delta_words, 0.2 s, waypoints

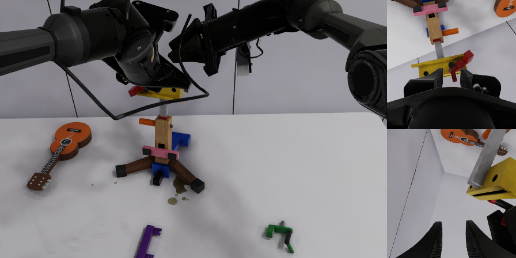R -32 354 671, -88 45 14, -1 26 -97, 22. L -79 381 614, 3 76 65, -93 -21 29, 25. Camera 618, 0 62 78, 100 0 0

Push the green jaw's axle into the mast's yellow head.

R right 14 up 10 away 3 cw 4 open 36 L up 8 near 8 tipaway 0 open 1
